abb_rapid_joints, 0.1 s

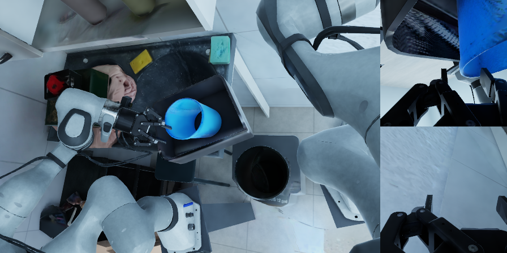R joints -4 -48 -1 -159 -7 133 -5, 392 -355 340, 38 -10 -92, -5 99 -13, 82. L joints -62 -64 76 -161 18 109 121, 237 191 204, -41 -61 -68, 64 -72 27, 46. Camera -75 -195 950, 36 34 -87, -20 -88 -43
T_ROB_R: MoveAbsJ [-4.0,-47.7,-1.3,-158.6,-6.9,133.1,-4.7], vmax, fine, tool0;
T_ROB_R: g_MoveTo 82.3;
T_ROB_L: MoveAbsJ [-62.0,-64.5,75.9,-160.5,18.3,109.1,121.4], vmax, fine, tool0;
T_ROB_L: g_MoveTo 46.3;

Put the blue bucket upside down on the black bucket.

T_ROB_R: MoveAbsJ [-4.6,-40.3,1.3,-157.4,-9.0,136.1,-3.2], vmax, fine, tool0;
T_ROB_R: g_MoveTo 82.2;
T_ROB_L: MoveAbsJ [-62.9,-63.6,77.6,-162.3,19.4,112.1,121.6], vmax, fine, tool0;
T_ROB_L: g_MoveTo 46.7;
